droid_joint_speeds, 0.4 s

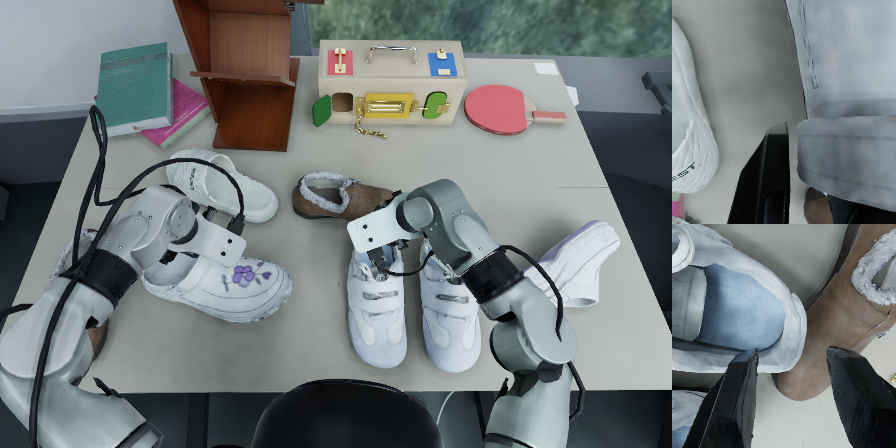R joints -86 -41 60 26 -1 7 71, 386 -51 116, 24 34 -91, 81 44 38, 38. L joints -102 72 -100 17 -12 -1 -69, 332 248 105, 16 7 -99, -94 32 -13, 15. Camera 89 6 688, 47 3 -88, 7 -100 0

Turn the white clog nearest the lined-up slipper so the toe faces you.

[0.00, 0.00, 0.00, 0.00, 0.00, 0.00, 0.00, 0.54, 0.00, 0.01, 0.02, 0.12, 0.17, -0.82, 0.06, 1.00]
